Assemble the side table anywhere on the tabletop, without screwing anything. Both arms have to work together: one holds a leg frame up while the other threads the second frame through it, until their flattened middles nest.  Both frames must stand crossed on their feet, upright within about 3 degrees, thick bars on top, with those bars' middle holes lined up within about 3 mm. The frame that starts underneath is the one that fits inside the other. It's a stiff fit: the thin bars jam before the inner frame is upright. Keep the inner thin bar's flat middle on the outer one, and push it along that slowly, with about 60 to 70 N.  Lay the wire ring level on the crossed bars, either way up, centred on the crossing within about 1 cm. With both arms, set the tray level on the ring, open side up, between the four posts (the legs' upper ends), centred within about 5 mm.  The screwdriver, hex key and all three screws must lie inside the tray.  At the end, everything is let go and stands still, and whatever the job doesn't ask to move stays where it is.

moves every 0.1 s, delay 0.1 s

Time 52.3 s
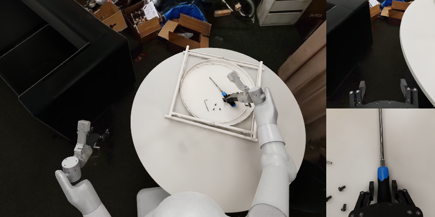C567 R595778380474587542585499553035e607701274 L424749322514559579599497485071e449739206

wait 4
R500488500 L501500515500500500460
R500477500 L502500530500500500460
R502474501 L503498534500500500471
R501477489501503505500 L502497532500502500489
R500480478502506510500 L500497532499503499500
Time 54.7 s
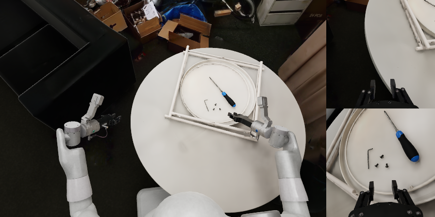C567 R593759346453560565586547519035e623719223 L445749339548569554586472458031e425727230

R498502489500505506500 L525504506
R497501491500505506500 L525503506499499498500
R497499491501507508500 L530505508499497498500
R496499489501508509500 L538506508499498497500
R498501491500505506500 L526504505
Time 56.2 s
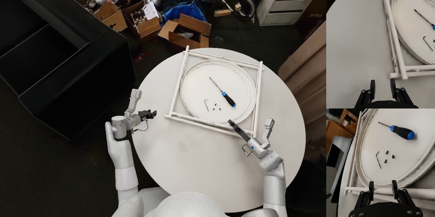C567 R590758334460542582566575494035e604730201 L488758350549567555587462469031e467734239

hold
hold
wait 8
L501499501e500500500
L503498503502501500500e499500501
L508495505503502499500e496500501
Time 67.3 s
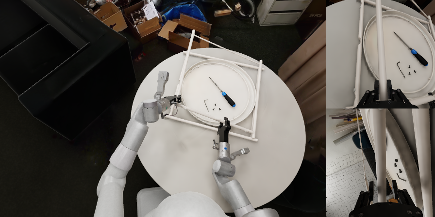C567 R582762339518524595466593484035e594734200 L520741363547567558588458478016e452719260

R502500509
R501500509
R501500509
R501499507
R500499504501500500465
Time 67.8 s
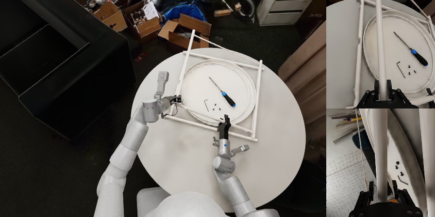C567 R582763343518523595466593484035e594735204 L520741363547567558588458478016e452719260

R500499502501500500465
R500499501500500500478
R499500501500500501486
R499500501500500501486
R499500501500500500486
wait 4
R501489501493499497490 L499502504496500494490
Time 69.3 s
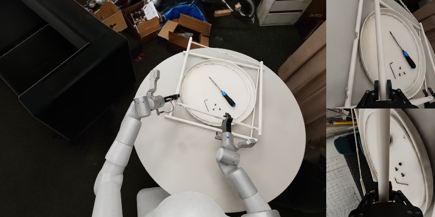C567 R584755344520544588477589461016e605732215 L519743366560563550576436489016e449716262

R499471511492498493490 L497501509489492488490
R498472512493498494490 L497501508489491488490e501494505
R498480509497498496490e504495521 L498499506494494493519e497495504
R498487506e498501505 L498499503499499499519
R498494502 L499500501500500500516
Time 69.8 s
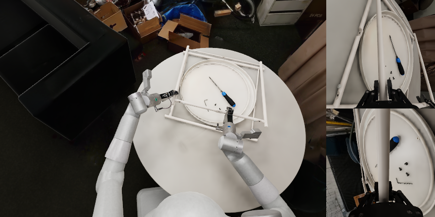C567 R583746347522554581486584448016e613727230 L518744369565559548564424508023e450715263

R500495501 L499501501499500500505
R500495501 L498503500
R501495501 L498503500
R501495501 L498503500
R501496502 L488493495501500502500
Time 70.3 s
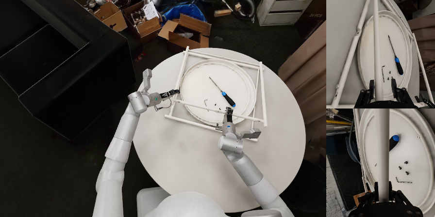C567 R583746347522554581486584447015e612727230 L518743369565559548564423508034e450715263

R501496502 L479482490502500503500
R501497501 L480482491503500502500
R501492502509500498490 L483490492508503505500
R501487504516500496490e485512476 L482496490513505510500e471501489
R500484503510500497490e487509488 L483498490512505510500e471499489
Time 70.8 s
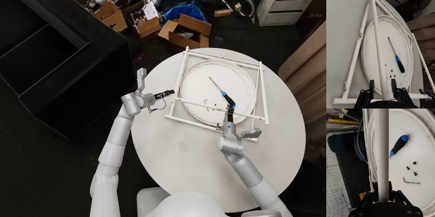C567 R583742349523545587489590457015e612728229 L510736366562559552569428499034e443716259

R502477506504501499490 L486500492510505509500
R503466511504500499490 L489500493510504508500
R504461514505500499490 L490500493509504508500
R505462515504500499490 L490499493509504507500
R505461516504500499490 L490498494509504507500
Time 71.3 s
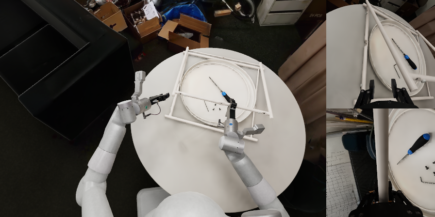C567 R584729353524537590490593464016e610729230 L503734362557557559579441480034e433716255

R504471512504501499490 L494501496505502505500
R505472513504501499490e496499515 L496499497506502505500
R505471516503500499490 L495496496508503506500e485494496
R506466519504500499490 L493495495509504507500e483492495
R506475513503501499490 L494496498506503506500
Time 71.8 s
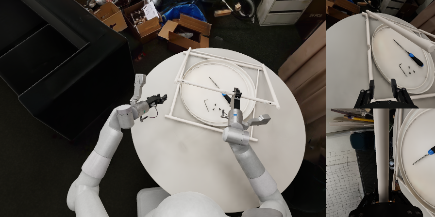C567 R585715360524532592492595469015e610727239 L500733360554555564583454469034e426715252

R506475515503501500490 L497495499506502505500
R507472519503501499490 L497492499508503506500
R508466522504500499490 L496491498509504507500
R506476516 L497494499507503505500
R507477517503501500490 L499493499506502505500
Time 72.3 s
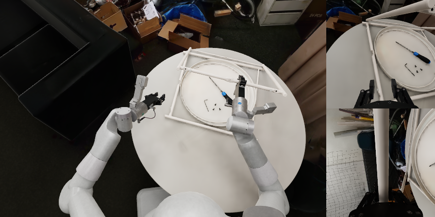C567 R588702368524527593493596474016e609723249 L498729360552551568585468459034e422712250

R508474522503501499490 L498491500508503507500
R508469525504501499490 L498488500510504507500
R505478517 L498492500506502505500
R505479518503500500490 L500492500506502505500
R506477524503500500490 L500489501509503507500
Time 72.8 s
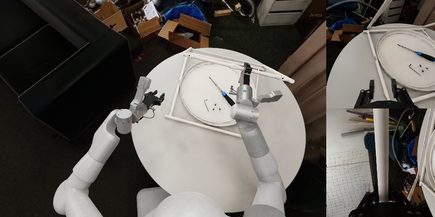C567 R591692378525523594494597478015e607719257 L497725360550548572586483452034e418709250

R508471527504500499490 L500487500509504507500
R505478518503500500490 L500491500506503505500
R506480519503500500490 L500490501506502505500
R507478526504500499490 L501488502508503506500
R508473529504501499490 L502485502510504507500
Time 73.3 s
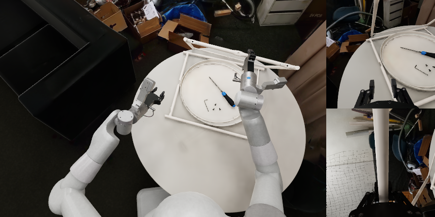C567 R594682389525519595496598482016e604715266 L497719361549543576584499446034e416706250

R505480520 L501490501507502505500
R505480521503500500490 L501490501506502505500
R507480527504500500490 L501487502508503507500
R508477530504500500490 L502483503510503507500
R505482521 L502489502506502504500
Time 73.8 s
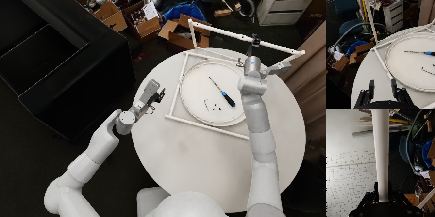C567 R597674402526514596497599487015e600708274 L498712362548536580581517444034e414703251

R505483522503500500490 L503489501506503505500
R507483528504500500490 L503485503508503507500
R508481532504500500490 L503483503509503507500
R505484522 L502488502507502505500
R505477525503500500490 L504484503509503507500
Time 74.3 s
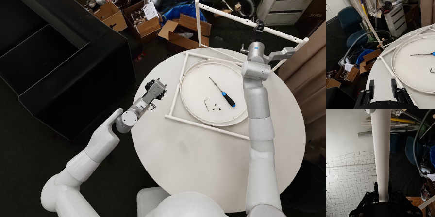C567 R601667415526509596498600491016e595699282 L499705363548530582575533443034e413699253

R508470535504500499490 L506476505513505510500
R506459525504500500490 L507470507515506511500
R501451510504500500490 L507470508515505512500
R494451499503499500490 L508470508515504512500
R490456493 L510469508515505511500
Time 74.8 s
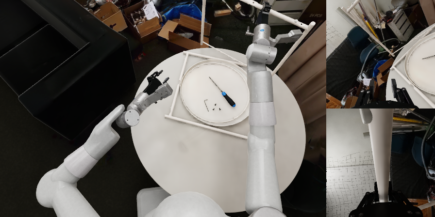C567 R604654425526506596499600495016e590685289 L503692366550519584562560449034e413693256

R479467487500496500490 L509472507513505510500
R471475483500494500490 L507475507512504509500
R471485485500494500490 L506479506510503507500
R472493485499494500490 L506481506509503507500
R470495483498494500490 L507480506509503507500
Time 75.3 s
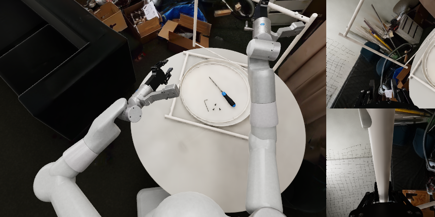C567 R592642419518507598499600493015e590684289 L507679369555509583547579460034e414686260

R467495482498494500490 L507479506509503507500
R478496488499496500490 L505486504506502505500
R477498488499495501490 L504486505506502505500
R471499485498494501490 L506482506508503507500
R466499482498493501490 L507478507510503507500
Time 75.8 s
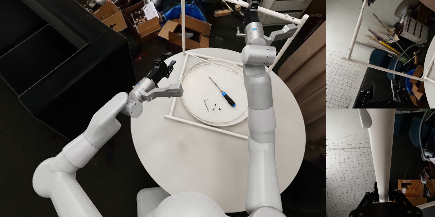C567 R579641411509511599500599489015e590687288 L510670372558504581535589470034e416681263

R477498488500495500490 L505485505507502505500
R476499488499495500490 L505486505506502505500
R471500485498495500490 L507482506508502506500
R465500482498493501490 L508478506509503507500
R475500488499495501490 L505485504506502505500
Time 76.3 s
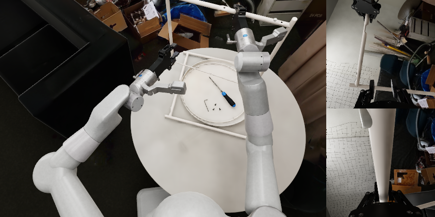C567 R565641403500514599501599486015e589690288 L514660374562499579524595483034e419675266

R476501488499495501490 L504484506507501505500
R473501486498495500490 L507482506508502506500
R470501485498494500490 L507481506508503506500
R476500488499495501490e503498500 L505485505507502505500
R488499494e506496500 L504487506506501505500
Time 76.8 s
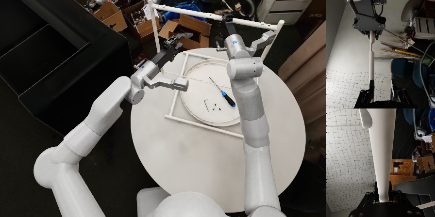C567 R553642396491518598502598483015e588691288 L517652377565495575514599495034e422670269

R498497498 L505487505505502504500
R503494500 L504488504504502504500
R500496499 L503491503504501503500
R500496499 L502492503503500502500
R500497500 L502494503502500502500
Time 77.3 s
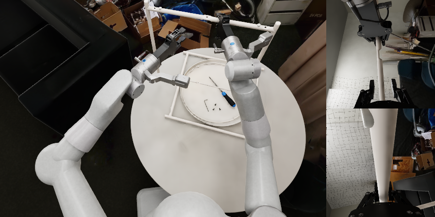C567 R551643395489518598502598482015e589691287 L519646379568493573507600503034e425667271

R500497500 L502495502503501502500
Re507494500 L502495502503501502500
Re508494500 L501495503
R502499500 L501495502502500502500
L501498501
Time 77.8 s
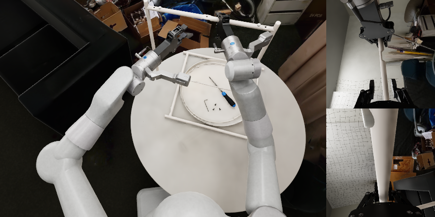C567 R551642395489518598502598483015e591689287 L520643380569492572504600507034e426665272

hold
hold
hold
hold
hold
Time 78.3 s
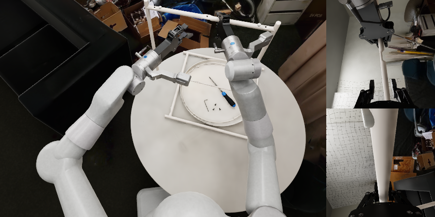C567 R551642395489517598502598483015e591689287 L520643380569492572503600508034e426665272

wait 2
R493500492500494500490
R486500483500488500490
R485502480500485500490
R487504480499486500490
R494504489499492500490
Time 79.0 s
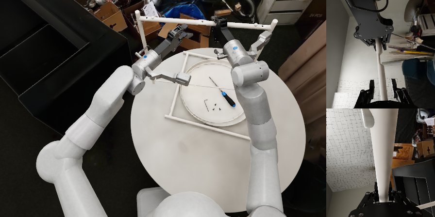C567 R545641389472517595505599484015e594691286 L520643380569492572503600508034e427665272

R500502497e507500498 L499500503498507499500
R503502500e506498499 L498500506497513498500
L500498512497511497500
L505497513497509498500
L507497510498507498500
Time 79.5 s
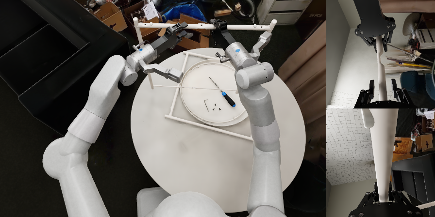C567 R544642387468518593506598483015e596692284 L521643382579493560506600503034e432664274

L506496508499503499500
L506498506
L506497504500501499500
L505499503
L505498503
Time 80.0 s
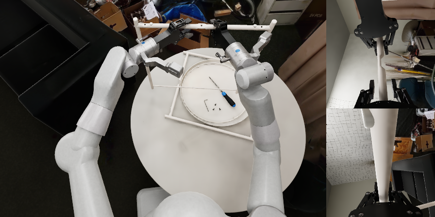C567 R544642387468518593506598483015e596692284 L524643386582494556507600501034e440663278

L505498503
L505498503500501499500
L503498502
L501498501500500500466
L500499500500500500466
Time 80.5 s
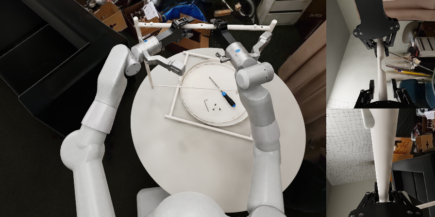C567 R544642387468518593505598483015e596692284 L526643387583493556507600501029e444662279

L500499500500500500478
L500499500500500499485
L500499500500500499485
L500499500500500500485
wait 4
R499501500500500500516
R499501500500500500516
R499501500500500500513
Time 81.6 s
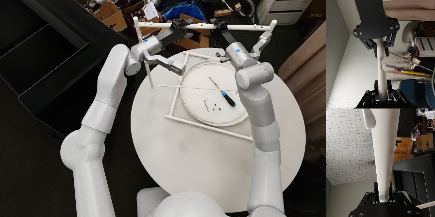C567 R544641387468517593505599484022e596692284 L526643387583494556507600501016e444662279

R500503501 L500497500
R500504501 L500497499
R500503501 L500497499
R500503501 L500497499
R505500487 L499497500
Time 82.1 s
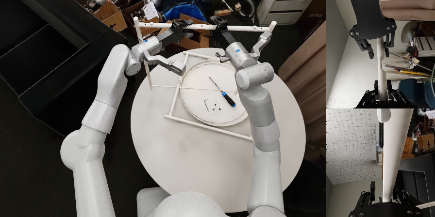C567 R544641386468517593505599484030e597692284 L526643387583494556506600500016e444662279

R510498473 L499498500
R513496470 L499498500
R513497470 L485499500
R513497468 L470499499500499499490
R510499477 L472500501
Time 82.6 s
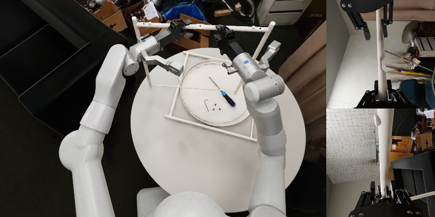C567 R548639373467517593505599484030e602694281 L523642387583493555507600501016e442662278

R507510489501499496500e518504488 L473503499500497500490
R504521495502498493500e519509484 L471502495500497500490
R505521498502499494500 L471502498
R501528503502498493500 L474502498499497500490
R500534507503496491500 L477502495499498500490
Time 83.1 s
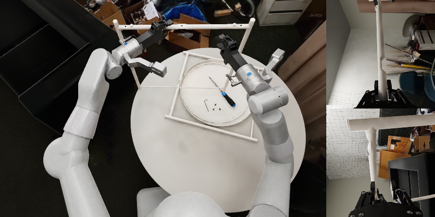C567 R550644368466515593513598489030e609697275 L508643386580493560508600502016e431664274

R500542509502496490500 L473501495499497500490
R501531507501498493500 L481502498
R499530506501498493500 L483501497500498501490
R497534507502496491500e500515489 L479502495500497501490
R496543509501496489500e500515488 L472502496500496500490
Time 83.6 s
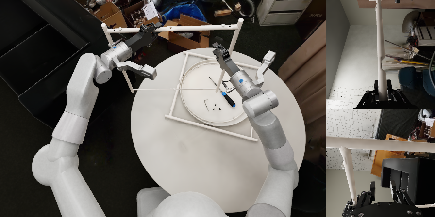C567 R548658371462514591528596497030e613703268 L498643384577493563507600501016e423664269

R497531507500498493500 L480503497
R496531505499498493508 L482501496499498500490
R495534505500497490508 L478500495499497500490
R494541506499496489506 L472501496500496500490
R496529504499498492500 L481502497500497500490
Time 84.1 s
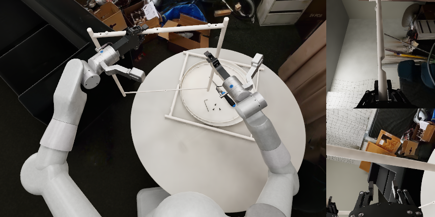C567 R545673374459519589543590501037e614707264 L486643382574494567507600501016e415665264

R496529503499498492500 L482502496500497500490
R492533502499497490500 L478501495500497500490
R491540502498497489500 L472501496500496500490
R494528501498498492500 L481501497499497500490
R493528500497498492500 L482501496499497500490
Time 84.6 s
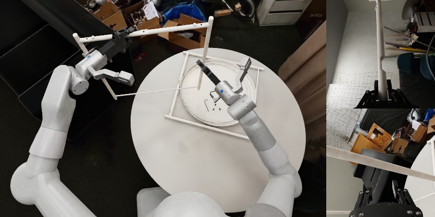C567 R540688375458526587557582503038e615708263 L474644380569494572507600502016e409666258

R491532500497498489500 L478501494500497500490
R488536499497497488500 L472501495500496500490
R491525500498498492500 L481501497500497500490
R491525499498499492500 L482501496500497500490
R489530497497499490500 L478501494500497500490
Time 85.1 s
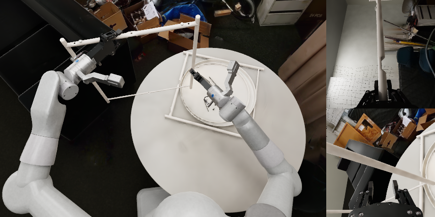C567 R536703375460536584570571503038e613708264 L464645377565494575507600502016e404667253

R486535496496498489500 L472501495499496500490
R490524498497499492500 L481500496499497500490
R490524497497499492500 L483501496500497500490
R489529496496499490500 L480501495500497500490
R486535494495499489500 L474501495500496500490
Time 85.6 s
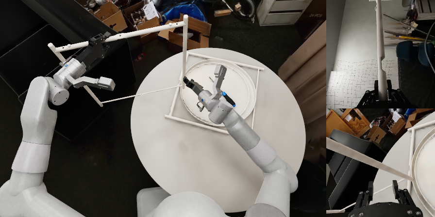C567 R530717373465547581581558501038e609709267 L453645375561495579507600501016e401667247

R490523496497500492500 L482501496500497501490
R490524496497500492500 L494501498
R490530495497501490500
R487535493496500489500
R490524495497500492500
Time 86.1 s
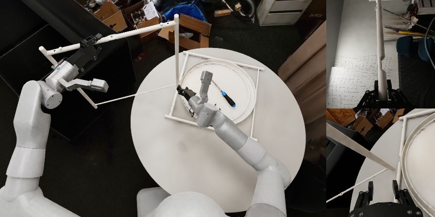C567 R525732370474557578590543498038e603711270 L447645373558495581506600502016e399667244

R491523495497501492500
R491530494496502490500
R487535492495502489500
R491523494497501492500
R491523494497501492500
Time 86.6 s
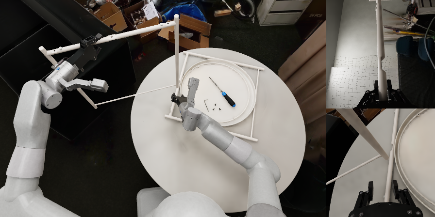C567 R520746367486565574596527493038e594713272 L447645373558495581506600502016e399667244

R493530494497502490500
R489533491496502490500
R492525493497502492500
R494519495498502494500
R496517496498502494500
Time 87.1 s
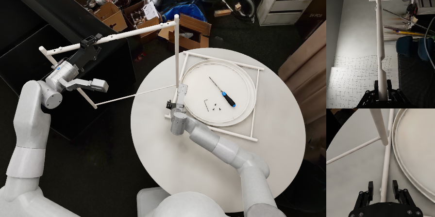C567 R516759363499570571599512489038e585715274 L447645373558495581506600502016e399667244

R496516496498502495500
R497512497499501496500
R499510498499501496500
R500509498499501497500
R499507499
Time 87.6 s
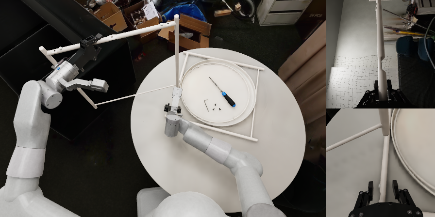C567 R514765362506572569599504487038e579716274 L447645373558495581506600502016e399667244

R500506499500501498500
R500507498500501497500
R499507498
R500507498499501498500
R501505499
